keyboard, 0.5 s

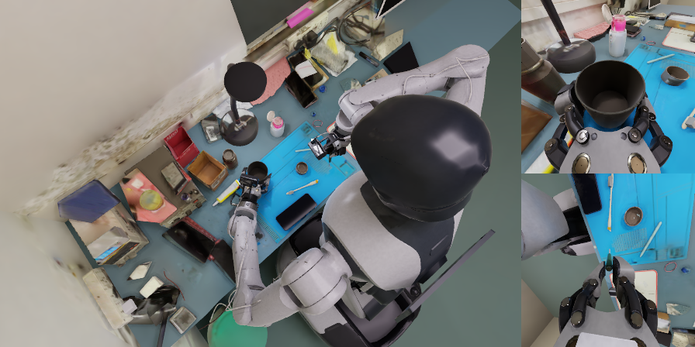R 255 1109 380, -15 94 -31, -43 22 88, 12. L -18 1239 349, 23 18 96, 97 -1 -23, 94. Camera 1296, -1 96 27, 100 1 0

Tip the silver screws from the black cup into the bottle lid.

R> a1 s4 x12 L> d1 f3 x40
